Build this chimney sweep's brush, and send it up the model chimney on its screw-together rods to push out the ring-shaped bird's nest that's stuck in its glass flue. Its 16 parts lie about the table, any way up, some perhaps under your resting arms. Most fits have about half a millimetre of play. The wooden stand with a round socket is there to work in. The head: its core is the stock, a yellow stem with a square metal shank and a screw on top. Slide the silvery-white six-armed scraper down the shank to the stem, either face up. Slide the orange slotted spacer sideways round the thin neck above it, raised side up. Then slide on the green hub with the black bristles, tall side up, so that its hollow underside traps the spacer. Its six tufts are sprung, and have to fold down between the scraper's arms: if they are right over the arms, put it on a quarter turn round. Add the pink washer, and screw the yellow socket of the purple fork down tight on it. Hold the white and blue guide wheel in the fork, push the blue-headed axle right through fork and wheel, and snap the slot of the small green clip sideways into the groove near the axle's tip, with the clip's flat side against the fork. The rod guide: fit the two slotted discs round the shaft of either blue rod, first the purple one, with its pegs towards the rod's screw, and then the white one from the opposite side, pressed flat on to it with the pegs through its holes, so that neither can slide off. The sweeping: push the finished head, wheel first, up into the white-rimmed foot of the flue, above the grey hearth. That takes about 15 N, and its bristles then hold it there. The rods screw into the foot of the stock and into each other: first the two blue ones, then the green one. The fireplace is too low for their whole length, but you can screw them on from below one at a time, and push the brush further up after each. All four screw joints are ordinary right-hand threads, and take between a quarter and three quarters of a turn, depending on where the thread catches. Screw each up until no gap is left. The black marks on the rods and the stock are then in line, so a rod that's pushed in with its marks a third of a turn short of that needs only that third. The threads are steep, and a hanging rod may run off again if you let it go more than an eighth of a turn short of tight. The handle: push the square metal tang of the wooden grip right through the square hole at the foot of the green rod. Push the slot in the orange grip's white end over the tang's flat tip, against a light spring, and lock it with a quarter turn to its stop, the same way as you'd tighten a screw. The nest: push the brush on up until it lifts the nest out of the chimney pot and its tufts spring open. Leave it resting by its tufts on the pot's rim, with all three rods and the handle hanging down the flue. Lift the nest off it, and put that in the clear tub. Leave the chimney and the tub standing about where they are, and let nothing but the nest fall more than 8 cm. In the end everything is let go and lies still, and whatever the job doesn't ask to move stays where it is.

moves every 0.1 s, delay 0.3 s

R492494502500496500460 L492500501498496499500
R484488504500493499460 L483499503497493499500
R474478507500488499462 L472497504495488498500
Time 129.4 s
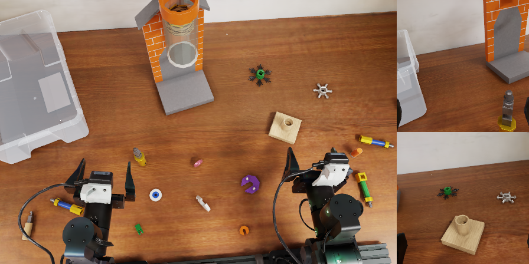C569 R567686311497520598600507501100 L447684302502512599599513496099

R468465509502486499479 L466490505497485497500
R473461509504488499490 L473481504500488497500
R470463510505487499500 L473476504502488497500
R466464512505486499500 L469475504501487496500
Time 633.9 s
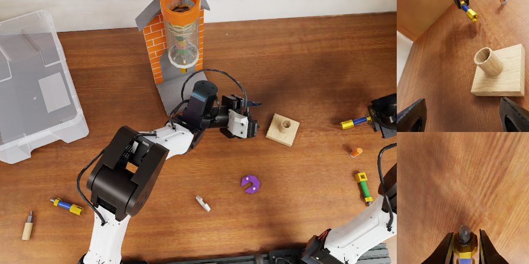C569 R619711344493592538534538414020 L542704341593531519494564423060

R464468515518476487490 L504507508
R463468514518476487490 L504506508
R463468513518476487490 L504507506
R462469511517476487490 L504506506
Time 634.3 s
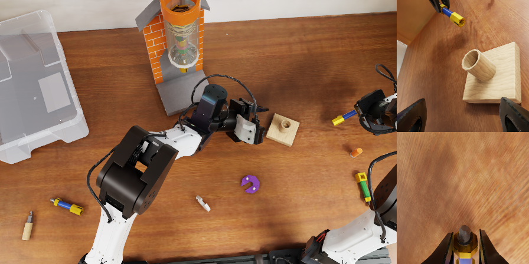C569 R610707348495585553558546432020 L546707340592533518490567427060

R461469509517476487490 L504506506
R461468507518476486490 L504506506
R461468505519476486490 L504506506
R460468503519477486490 L504506506
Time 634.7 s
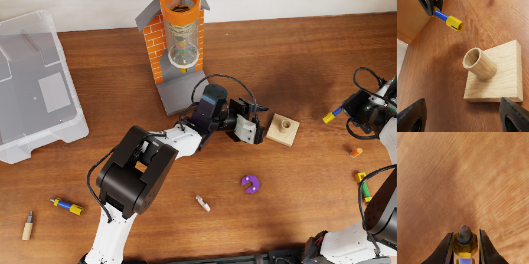C569 R602703350494577563573547450020 L546707340592534519490567427060

R460469501518477486490 L503506503
R459470500518477485490 L501505501
R460470498519478485490 L501502501
R459471496519478485490
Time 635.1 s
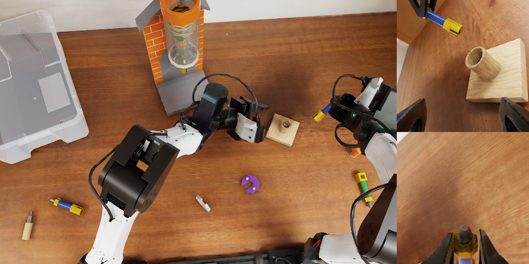C569 R592698350491567574586543472020 L547708341592533519490568427060

R460472493519478485490
R459472491519479484490
R460472489519479484490
R460472488520480484490
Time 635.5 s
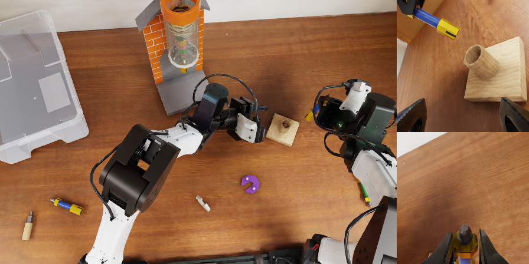C569 R582694349485555582594533495020 L547709341592534519490567427060

R471477492515484489490
R472480491513485490490
R473481491513486490490
R472480491514486490490
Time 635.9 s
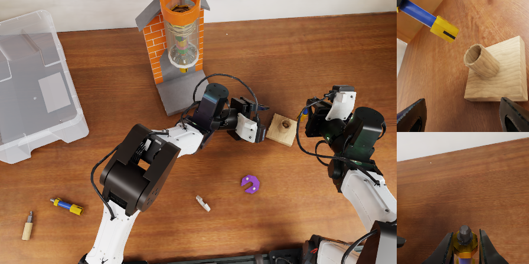C569 R572689345478542588597518515020 L547709341592534519490567427060

R476485493513488491490
R480491494510490493490
R482495495508491494490
R484494496507492495490
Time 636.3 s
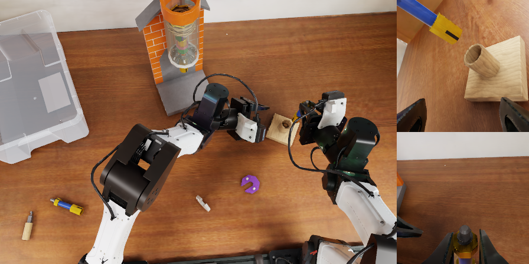C569 R567687342473535590596508525020 L547709341592534519490567427060

R487496499505493496490
R488500500503493497490
R489501501503494498490
R489500501503494498490
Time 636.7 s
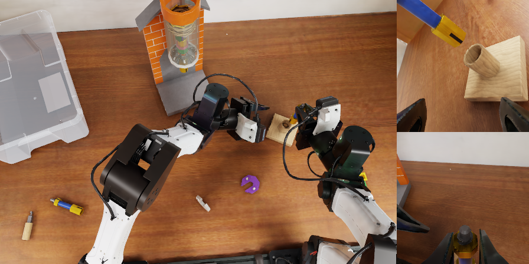C569 R565688340471530591596502529020 L547709341592534519490567427060

R489497501502494498490
R490495501502494498490
R490493501503494498490
R490492501503495498490
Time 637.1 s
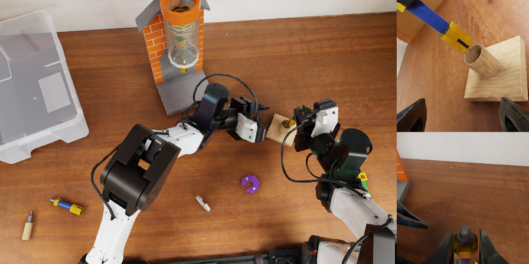C569 R564690340471530591595502530020 L547709341592534519490567427060

R490493501502495498490
R491492502502495498490
R491492502503495498490
R490491502503495498490
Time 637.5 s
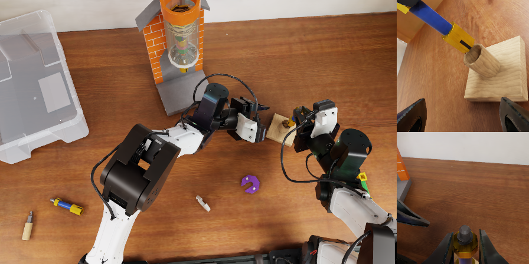C569 R564691339470530591595501531020 L547709341592534519490567427060

R490492502503495498490
R491491502503495498490
R491492502503495498490
R491492502503495498490
R491492502503495498490
R491492502503495498490
R491491502503495498490
R492492502502496499490
R494492502502497499490
R496492503502498499490
R496492503502498499490
R497492503502498500490
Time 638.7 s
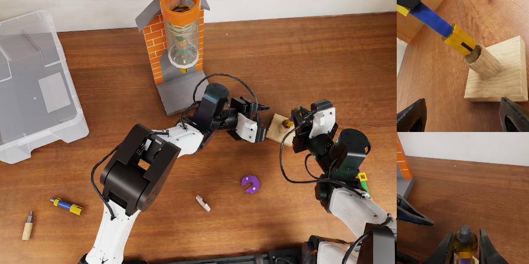C569 R563691339468530590594500533020 L547709341592534519490567427060

R497492503
R497492503
R497492503
R498492503
R498492503
R497492503
R498492503
R498492503
R498492503
R498492503
R498492503
R498490504503499499490
R499487506503499499490
R499487506503499499490
R500488505504499499490
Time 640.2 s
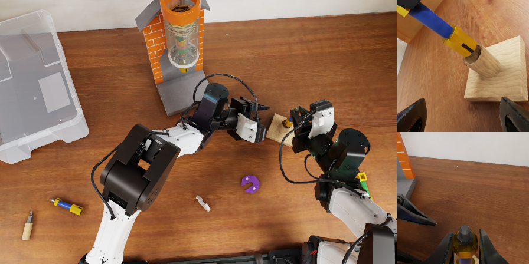C569 R562691339467530590594500534020 L547709341592534519490567427060

R499490504503500499490
R500491503503500499490
R500493502
R500496501502500499490
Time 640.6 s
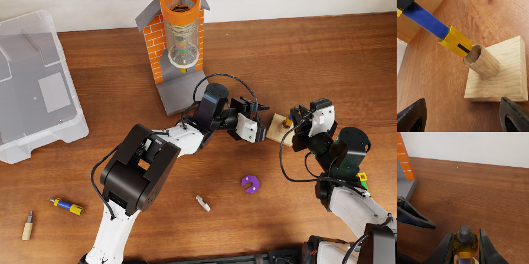C569 R562690340467529590594500535020 L547709341592534519490567427060

R500496501
R500497500
R500496500
R500496500
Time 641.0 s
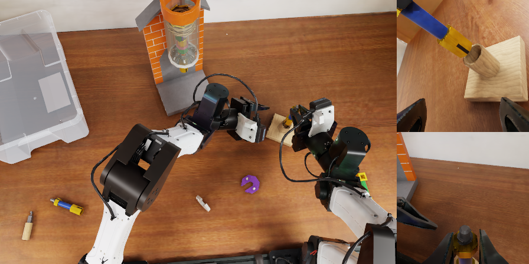C569 R562690340467529590594500535020 L547709341592534519490567427060

R500496500
R500496501
R500496501
R500496501
R500497500
R500497501
R500497500
R500497500
R500497501
R501499500501501500490
R501502499502502501490
R501503499
R501512497499502502490
R501519495496503503490
R501517495496503503490
R502514496496503503490
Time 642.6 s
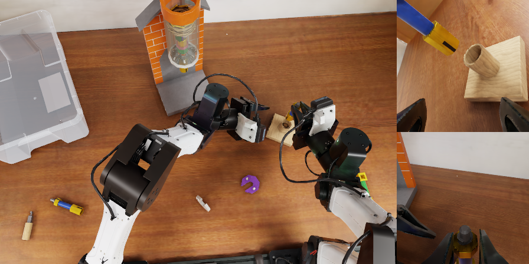C569 R562687340467524591594497535020 L547709341592534519490567427060

R502511497497503502490
R502510497497503502490
R502510497496503502490
R503510497496503502490
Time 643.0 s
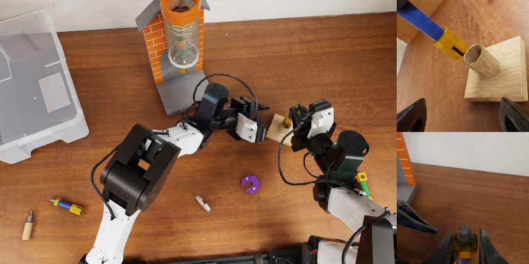C569 R561689340466524591594498535020 L547709341592534519490567427060

R503510497496503502490
R503510498497503502490
R503510498497503502490
R503510497496503502490
R503510497496503502490
R503509497496503502490
R503509497496503502490
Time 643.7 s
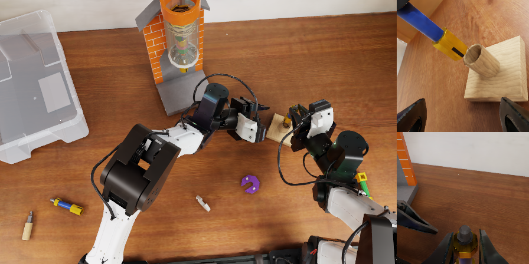C569 R561689340466524591594498535020 L547709341592534519490567427060

R503509497497503502490
R503508497497503502490
R503508497497503502490
R503508497497503502490
R503508497497503502490
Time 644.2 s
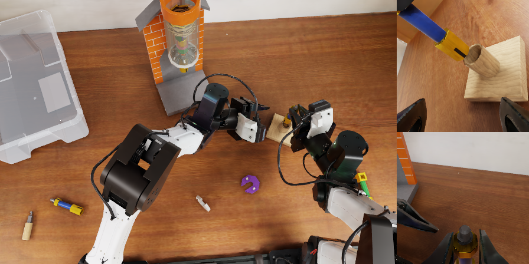C569 R561689340466524591594498535020 L547709341592534519490567427060

R503508497497503502490
R503508497497503502490
R503506498498503501490
R502504499
R501502500
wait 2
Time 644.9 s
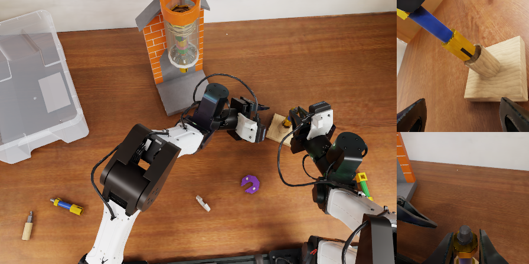C569 R562691339468526591594500533020 L547709341592534519490567427060

R499501499
R498501499
R499501499
hold
hold
